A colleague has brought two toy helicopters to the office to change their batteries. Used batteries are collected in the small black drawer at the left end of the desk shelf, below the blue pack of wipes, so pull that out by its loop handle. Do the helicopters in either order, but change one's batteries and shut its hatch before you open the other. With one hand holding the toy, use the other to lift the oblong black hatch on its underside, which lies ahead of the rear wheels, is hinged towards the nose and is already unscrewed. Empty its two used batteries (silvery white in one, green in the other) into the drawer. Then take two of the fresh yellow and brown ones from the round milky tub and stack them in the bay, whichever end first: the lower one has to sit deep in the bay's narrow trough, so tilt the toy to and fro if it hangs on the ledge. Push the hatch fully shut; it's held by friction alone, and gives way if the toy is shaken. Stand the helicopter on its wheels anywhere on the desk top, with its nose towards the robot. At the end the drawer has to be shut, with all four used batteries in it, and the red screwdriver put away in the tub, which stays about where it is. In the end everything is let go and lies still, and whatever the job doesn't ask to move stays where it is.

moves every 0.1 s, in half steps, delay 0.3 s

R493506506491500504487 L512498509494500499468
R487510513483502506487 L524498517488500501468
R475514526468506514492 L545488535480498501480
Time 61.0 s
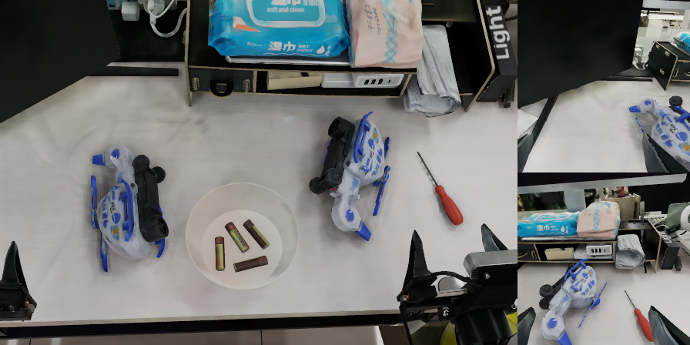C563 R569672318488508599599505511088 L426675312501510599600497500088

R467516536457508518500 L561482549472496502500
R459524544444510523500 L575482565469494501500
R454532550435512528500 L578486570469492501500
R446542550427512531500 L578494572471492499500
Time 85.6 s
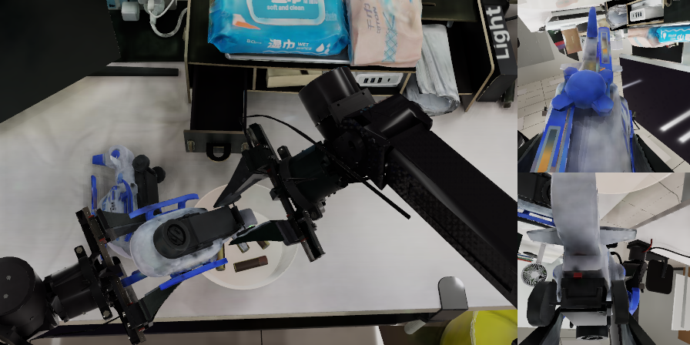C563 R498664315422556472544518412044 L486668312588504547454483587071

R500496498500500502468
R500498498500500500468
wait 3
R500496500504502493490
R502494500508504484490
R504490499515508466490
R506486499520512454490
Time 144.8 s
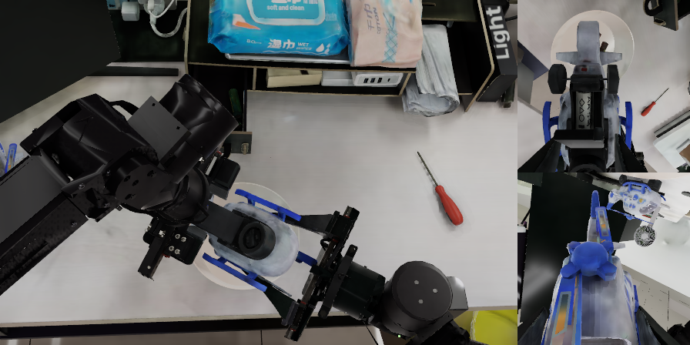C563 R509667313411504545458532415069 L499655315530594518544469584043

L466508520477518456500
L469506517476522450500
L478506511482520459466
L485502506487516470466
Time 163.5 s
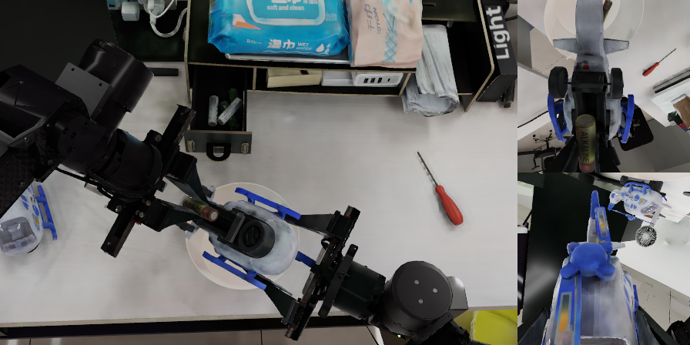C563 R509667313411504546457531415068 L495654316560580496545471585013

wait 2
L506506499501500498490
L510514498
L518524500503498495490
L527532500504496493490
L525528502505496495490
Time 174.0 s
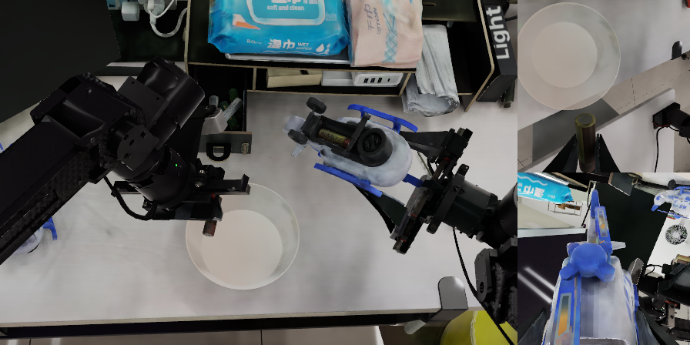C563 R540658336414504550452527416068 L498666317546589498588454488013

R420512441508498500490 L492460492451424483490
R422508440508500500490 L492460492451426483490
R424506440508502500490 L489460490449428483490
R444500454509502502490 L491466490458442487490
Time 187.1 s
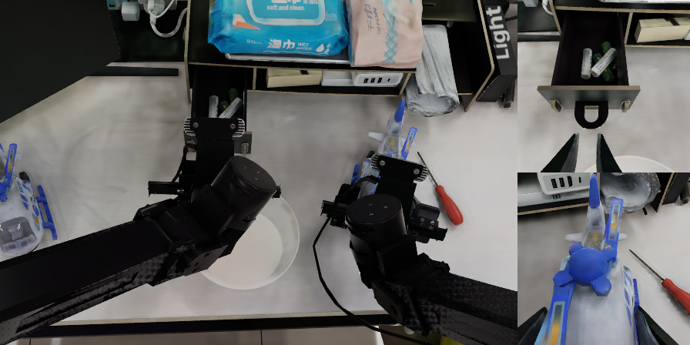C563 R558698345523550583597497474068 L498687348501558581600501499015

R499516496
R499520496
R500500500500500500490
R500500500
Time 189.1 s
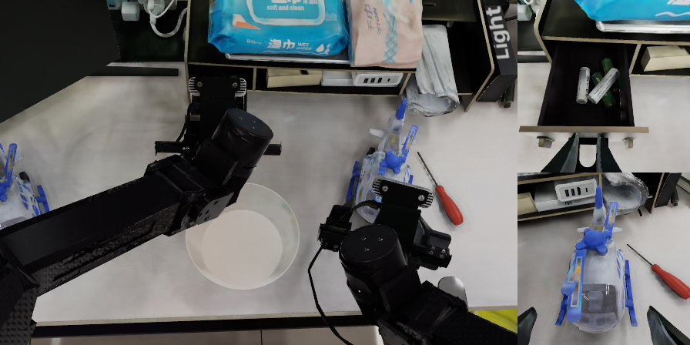C563 R555690332521549585597500476086 L498689366500558582600500500015

R543534472439454504500 L505510567
R548526501440450508460 L504510551
R552522519439448510460 L504510536
R553512541441448512462 L504508518
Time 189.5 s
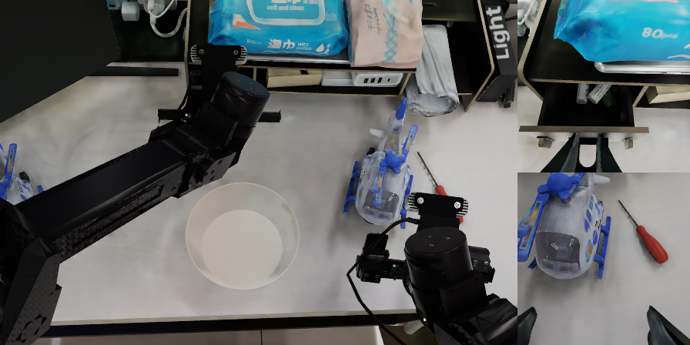C563 R563693321508570571599500489086 L498689377500558582600500500015

R551508552443450511481 L504510507
R549504560449454512492 L504508501
R547502561451460511500 L504508501
R530500542463470511500 L504508501
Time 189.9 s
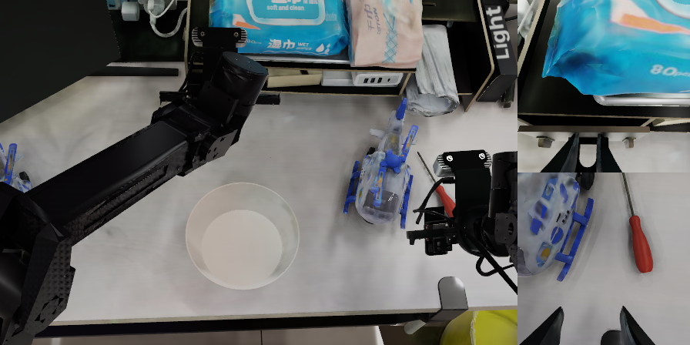C563 R577695328489593535599506516040 L498689385500558582600500500015

R516500523472478511500 L504508501
R500498502483488508500 L504508501
R492500494492494508500 L504504501
R489500488494498508500
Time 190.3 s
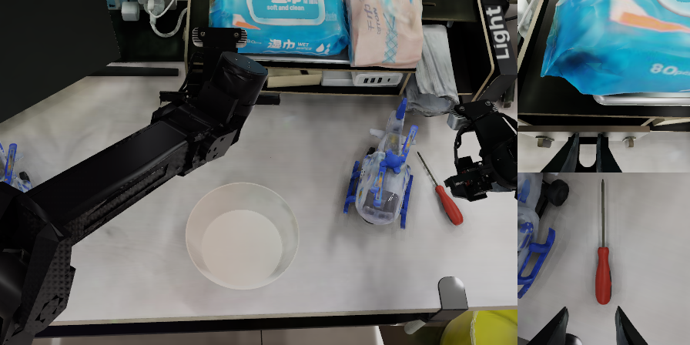C563 R587695341481598508593515533036 L498690385500558581600501500015

R490500494495498505500
R490500494497500505500
R490500492497500505500
R490500494497500505500
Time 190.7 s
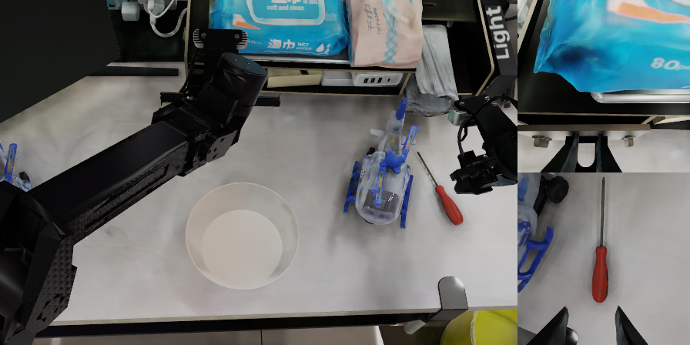C563 R588695342480598503592518535036 L499691385500559581600501499015

R495500495
hold
hold
L500498502
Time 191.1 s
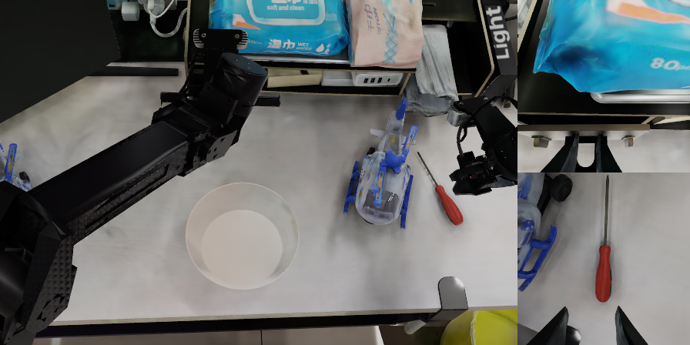C563 R588695341478598502592520535036 L499691385501559581600501499015

L499498506
L498500511
L497502513
L497502515
L497502515
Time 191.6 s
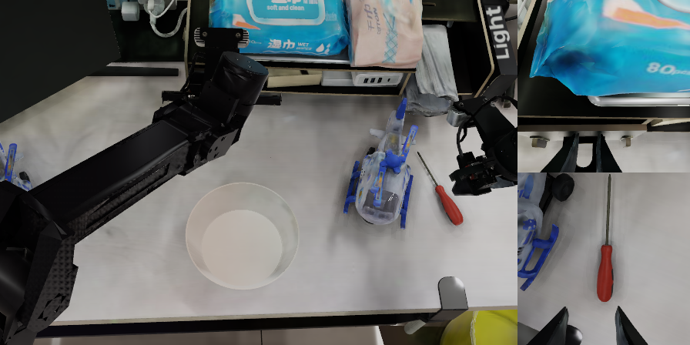C563 R587695341478597501591520535036 L499690386501558581600500499015

L496502511
L500500500
L500500500
hold
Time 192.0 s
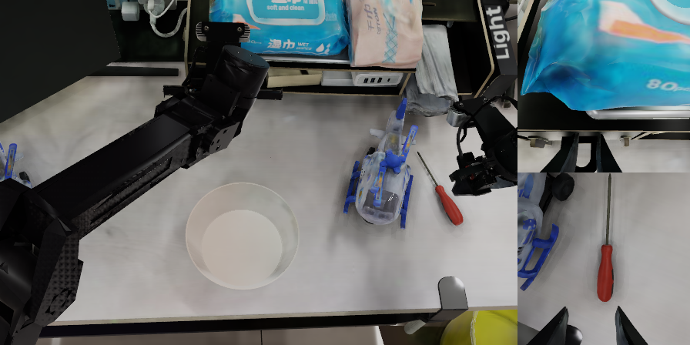C563 R587695341478597501591520535036 L500690388501559581600501498015

hold
hold
R499508502 L497488488
R499516502 L496476476
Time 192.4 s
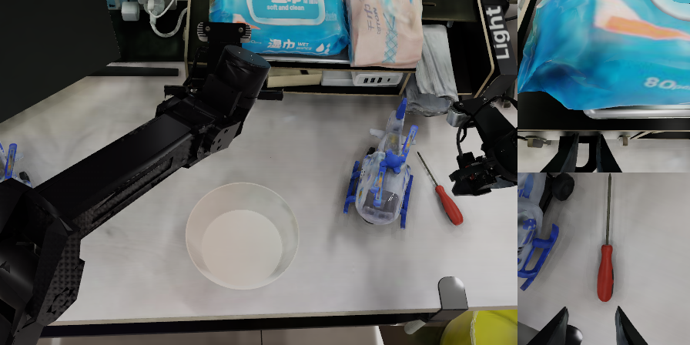C563 R587695341478597501591520535036 L500691388501559581600501498015

R499536504500506500500 L495452452
R499554506500508500500 L499434433
R500560508502508500500 L500446438
R502556508502506500500 L496466456
R502542508 L492492475495498505500
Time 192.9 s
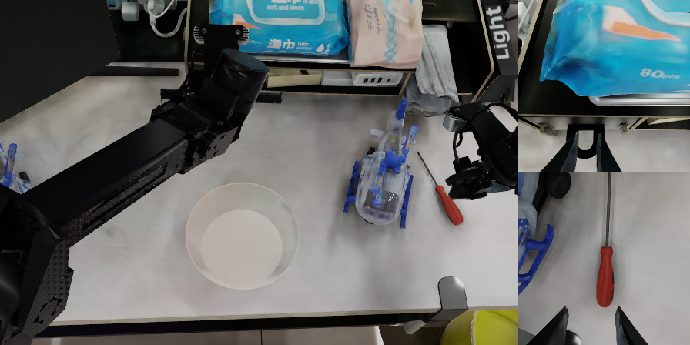C563 R587699341477597501592521534036 L499686383502558581600500498015

R502534508 L489502488495498505500
R501522506 L490502494
R501514504 L492498494
R501506504 L494500493
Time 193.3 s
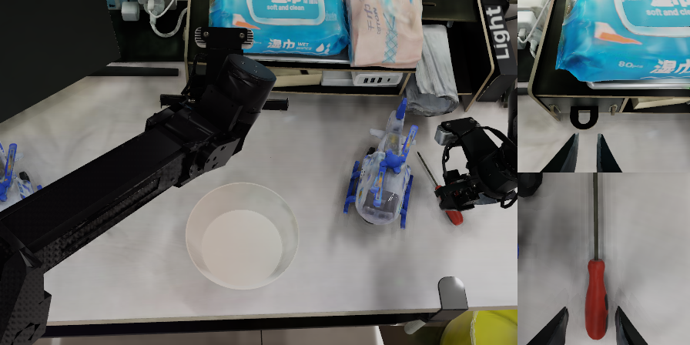C563 R587709341477597501592521532036 L501679376502558582600500498015

R501504504 L494500493
R500502502500502500464 L495498497
R500502502502502500464 L496498499
R500502502502502500478
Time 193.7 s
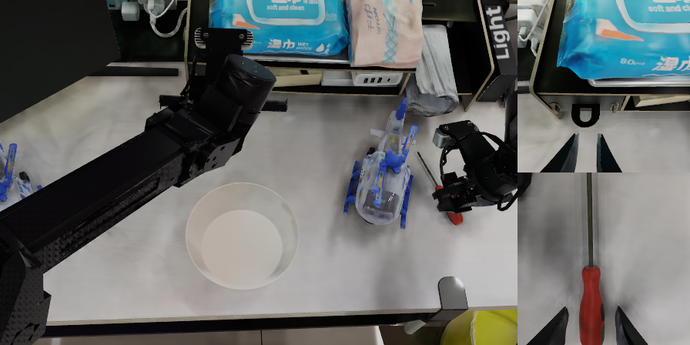C563 R587711341478597502592521532036 L500680376502558581600500498015

R500502502500502500481
R500502502500500500481
R500500502500500500481
hold
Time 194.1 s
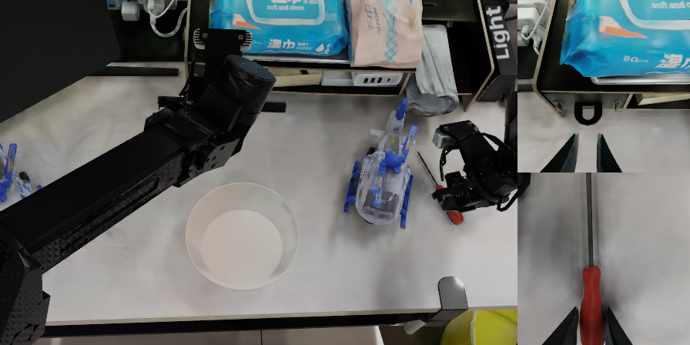C563 R587711341478597502593521532020 L500680376501559581600501498015

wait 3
R500488502 L487500505
R500474502 L476500510
R506446492 L454502521
R512424481 L443504530
R518406465502498501490 L451504526
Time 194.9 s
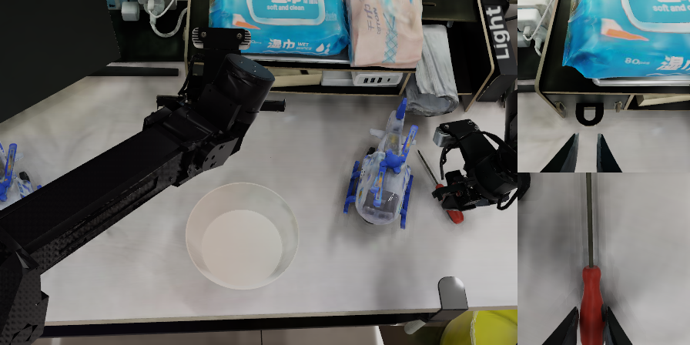C563 R587710342478597502593521531020 L498679376500559581600501499015

R522404452504494501490 L467502518
R496406449507488503490 L492502508500506498500
R471410453509484502490 L504502501
R434426464511484504490 L508504498
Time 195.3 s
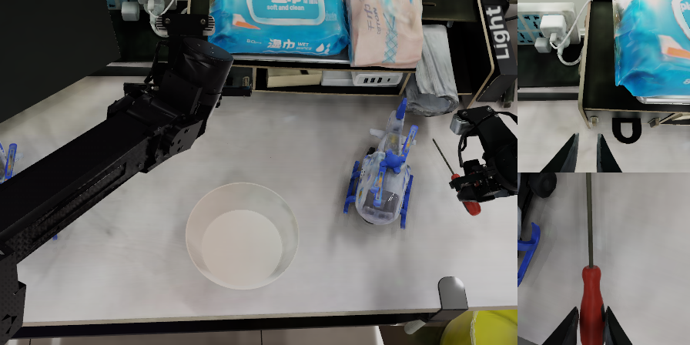C563 R590697339478597504593520531020 L487679381498559581600501501015

R415442469513484503490 L508504498
R398460475511486504490 L508504500
R393468480511488504490 L508502500
R390478487513490503490 L506502499
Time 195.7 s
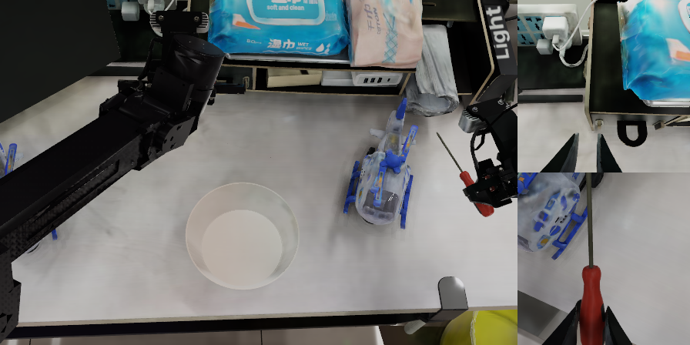C563 R583682332477597509589518541020 L486679382499559581600501500015

R388484487513490503490 L504502499
R391490489513492503490
R394492488513494501490
R396494487514494499490
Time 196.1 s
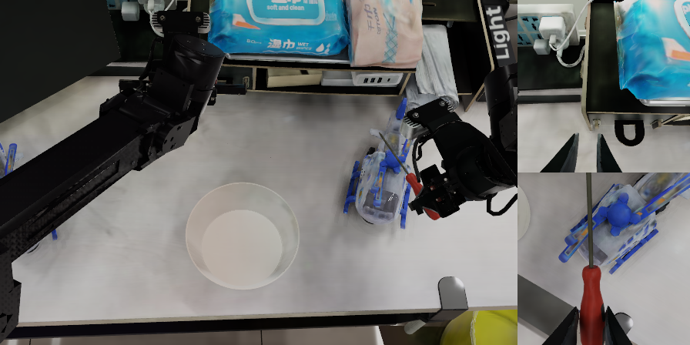C563 R562677329474595514584516552020 L486679382501559581600500499015

R394496488514494499490
R392500486515494501490
R390500487515494501490
R392506484515494501490
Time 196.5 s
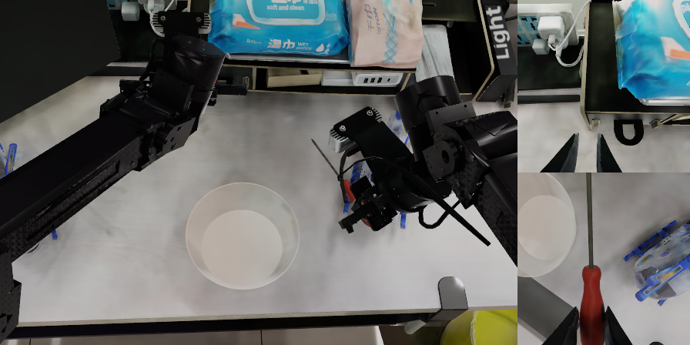C563 R540676325471594518579513560020 L487679382501559581600500499015

R395508483515494501490
R426534491513498501490
R456562498509500502490
R485566506506504501490
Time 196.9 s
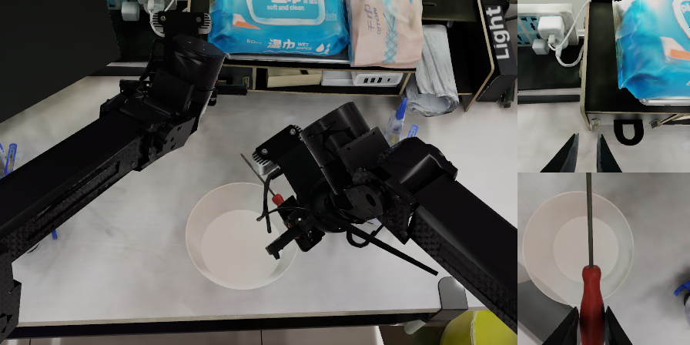C563 R521678321469593522574509566020 L487679382501559581600500499015

R494552510506504501490
R498522511506502501490
R500504510506502501490
R500494508
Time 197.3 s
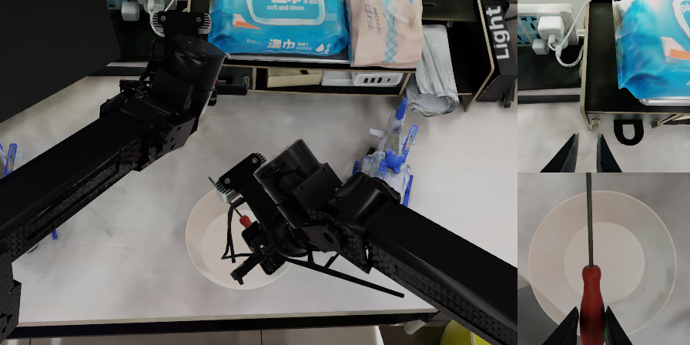C563 R511688318468592524573507568020 L487679382501559581600500499015

R502496508
R503496505
R503496505
R503496503
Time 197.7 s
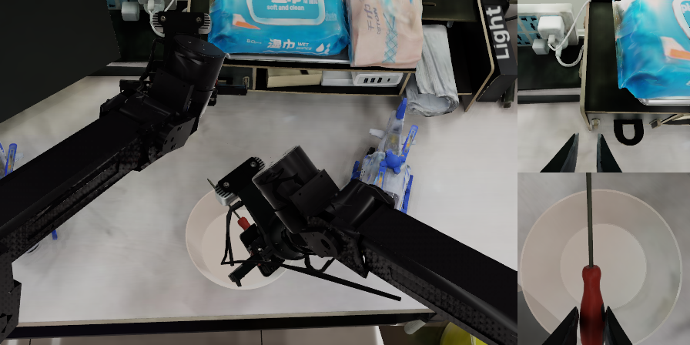C563 R511692319468591525573507568020 L487679382501559581600500499015

R501496504
hold
hold
hold
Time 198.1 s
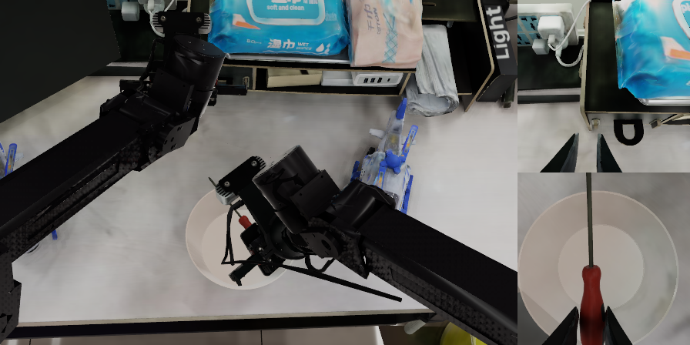C563 R511691319468591527573506568020 L487679382501559581600500499015

R497510503
R493522506
R491546506
R493562506
R495562503
R495554503
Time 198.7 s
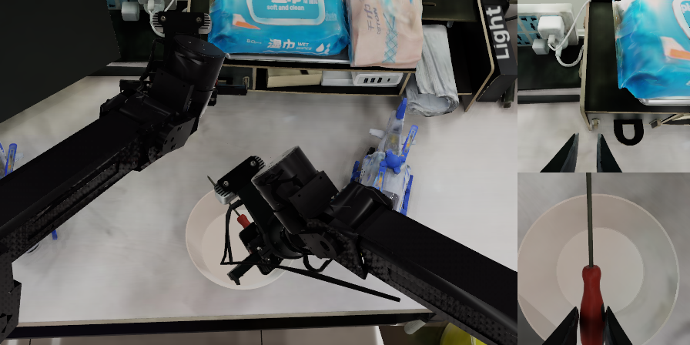C563 R510694320468591527573505568020 L487679382501559581600500499015

R497540503
R499532502
R498522500
R498518500
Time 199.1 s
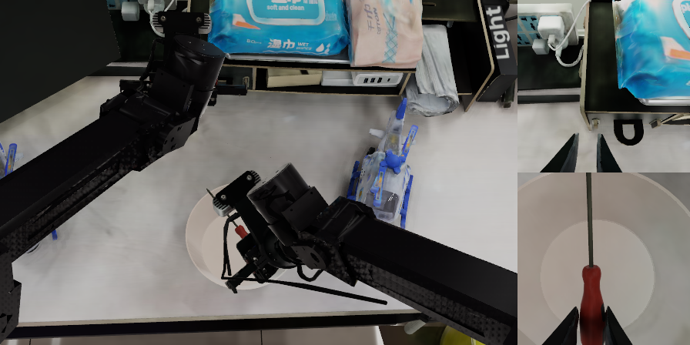C563 R510704320468591527573505568020 L487679382501559581600500499015

R501512498
R503510495
R505510495497500497514
R503510495497500497513
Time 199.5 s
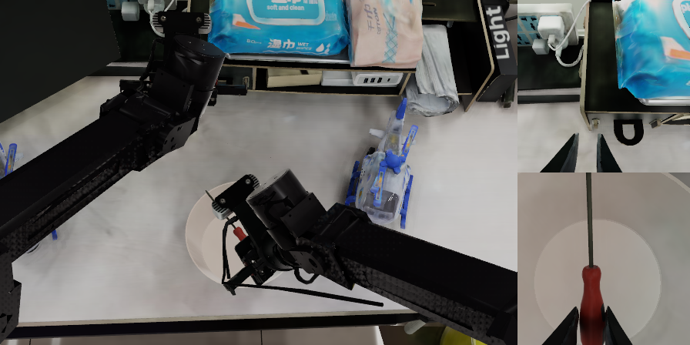C563 R509707321467590528573505568019 L487679382501559581600500499015

R503510495497500497511
R503506495
R501502498
R503502497
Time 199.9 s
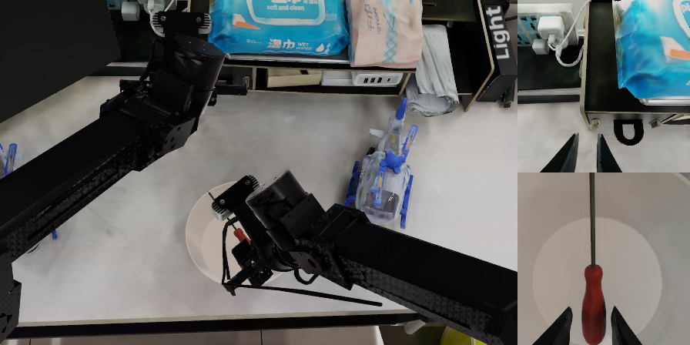C563 R509708321468590528573505568030 L487679382501559581600500499015

R504502499
hold
hold
hold
R503490497
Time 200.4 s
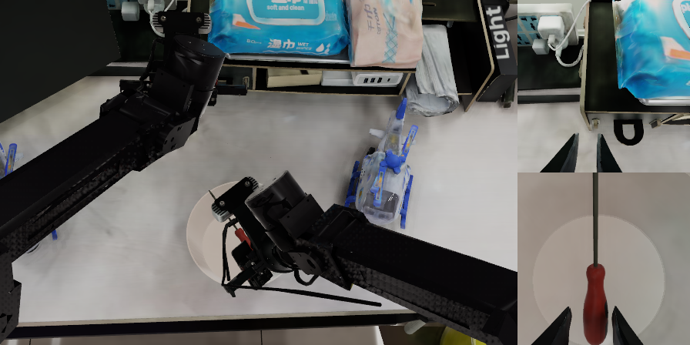C563 R510708321468591527573505568031 L487679382501559581600500499015

R507480494
R510454491
R510430491
R505408497
R504402499
R502422500
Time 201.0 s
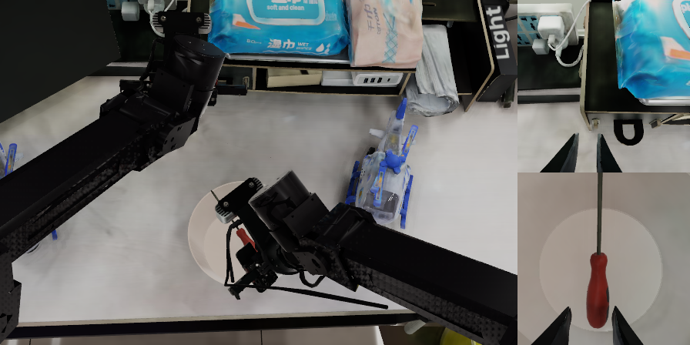C563 R511704319469592526573505568031 L487679382501559581600500499015

R502442500
R502472500
R500484500
R499492502
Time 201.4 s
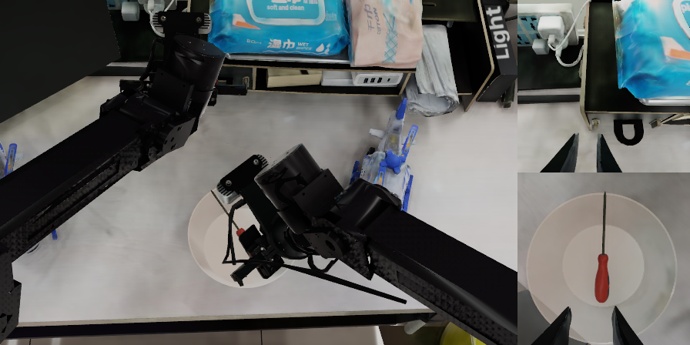C563 R512688319469591527573505568031 L487679382501559581600500499015

R497490505
R497490505
R497490505
R497492505
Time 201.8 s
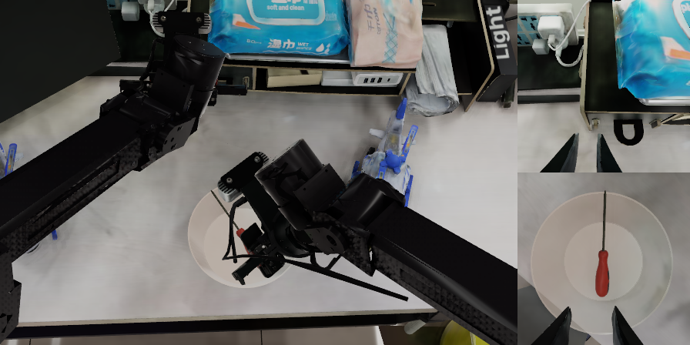C563 R512687318470592526573505568031 L487679382501559581600500499015

R497494503
R499496502
hold
hold
hold
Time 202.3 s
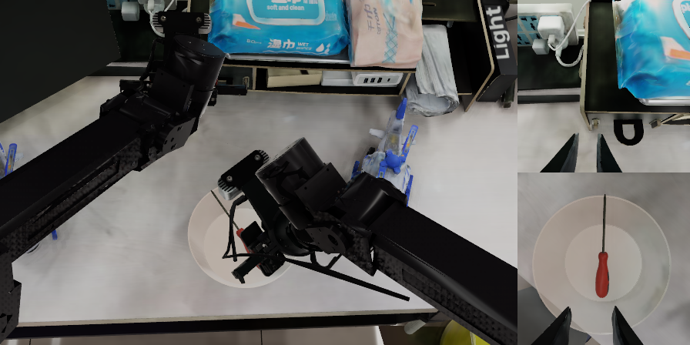C563 R512686318469591527573505568031 L487679382501559581600500499015

hold
hold
hold
hold
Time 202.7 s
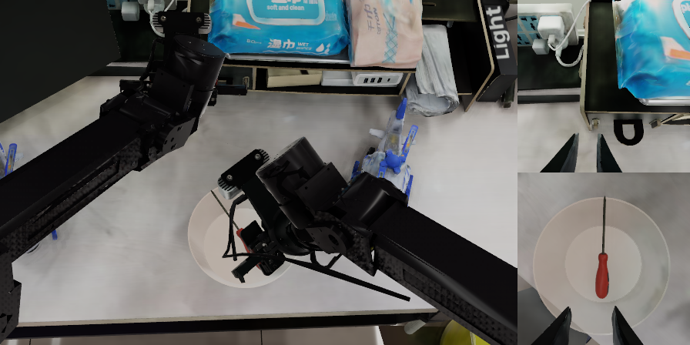C563 R512686319469591527573505568031 L487679382501559581600500499015

hold
hold
hold
hold
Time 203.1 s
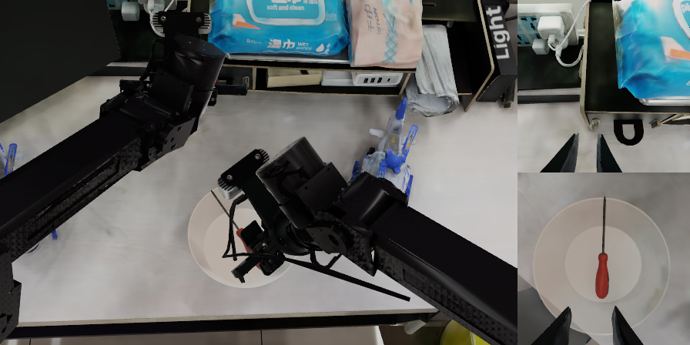C563 R512686319469591527573505568031 L487679382501559581600500499015

hold
hold
hold
hold
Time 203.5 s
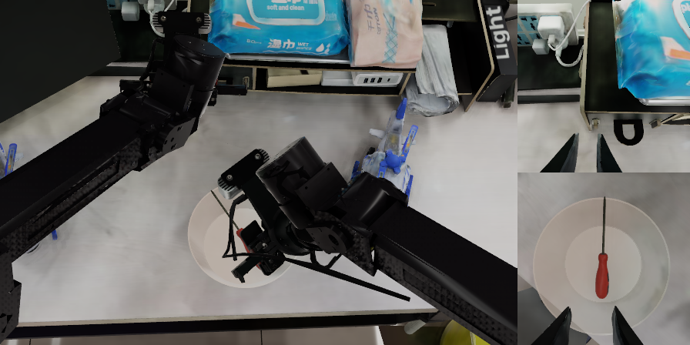C563 R512686319469591527573505568031 L487679382501559581600500499015

done
